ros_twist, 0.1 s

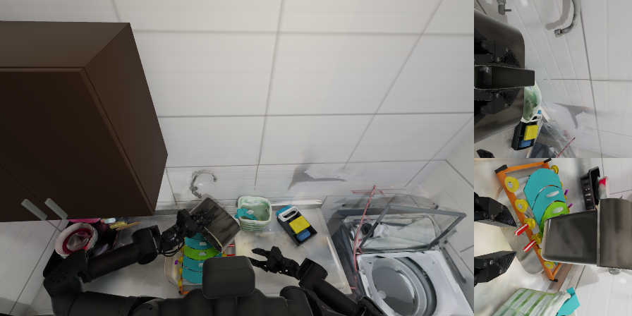R 324 -132 147, 43 75 -50, 87 -50 0, 39. L 445 92 373, 69 -64 -35, -68 -73 -1, 32. Camera -107 -14 1352, 70 -3 -72, -1 -100 3

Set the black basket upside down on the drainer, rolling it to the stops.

right_twist: {linear: {x: 0.000, y: 0.000, z: 0.000}, angular: {x: 0.00, y: 0.00, z: 0.00}}
right_gripper: {position: 0.040}
left_twist: {linear: {x: -0.130, y: 0.126, z: -0.013}, angular: {x: -0.37, y: -0.42, z: 0.04}}
left_gripper: {position: 0.000}
